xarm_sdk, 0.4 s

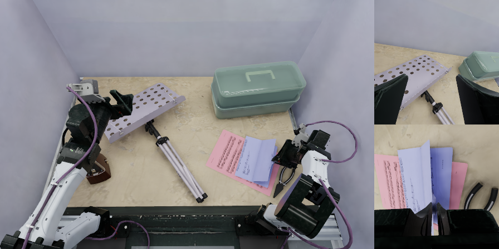R 250 -391 73, 51 19 -84, -33 -86 -40, 9. L 369 215 351, 98 -16 -8, -12 -94 33, 88. Camera -112 -15 977, 51 -1 -86, -1 -100 0
right.set_servo_cartesian([249.6, -391.5, 73.1, -154.8, -21.6, -31.1])
right.set_gripper_position(86)
left.set_servo_cartesian([368.9, 215.3, 350.9, 103.6, -70.4, 68.1])
left.set_gripper_position(850)

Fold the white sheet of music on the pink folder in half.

right.set_servo_cartesian([252.8, -389.5, 73.0, -153.4, -22.0, -31.1])
right.set_gripper_position(196)
left.set_servo_cartesian([368.9, 215.4, 351.2, 103.4, -70.4, 68.2])
